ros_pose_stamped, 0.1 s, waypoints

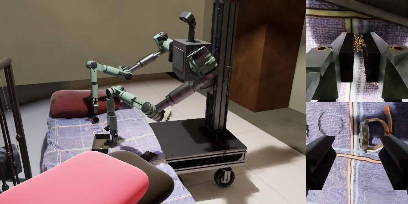R 686 -212 121, 4 16 -99, 14 -98 -15, 45. L 576 101 22, -5 -1 -100, 17 -98 0, 9. Base. Camera 671 1672 858, -20 -92 -34, -98 22 0
right_pose: {position: {x: 0.6864, y: -0.2115, z: 0.1208}, orientation: {x: -0.994, y: -0.069, z: -0.025, w: 0.079}}
right_gripper: {position: 0.0446}
left_pose: {position: {x: 0.5757, y: 0.1015, z: 0.0218}, orientation: {x: 0.996, y: 0.087, z: -0.024, w: 0.004}}
left_gripper: {position: 0.0090}
base: {forward: 0.0000, left: 0.0000, turn_left: 0.000}

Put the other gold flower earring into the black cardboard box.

right_pose: {position: {x: 0.6858, y: -0.2113, z: 0.1211}, orientation: {x: -0.994, y: -0.067, z: -0.024, w: 0.080}}
right_gripper: {position: 0.0462}
left_pose: {position: {x: 0.5761, y: 0.1007, z: 0.0216}, orientation: {x: 0.996, y: 0.084, z: -0.024, w: 0.005}}
left_gripper: {position: 0.0046}
base: {forward: 0.0000, left: 0.0000, turn_left: -0.001}
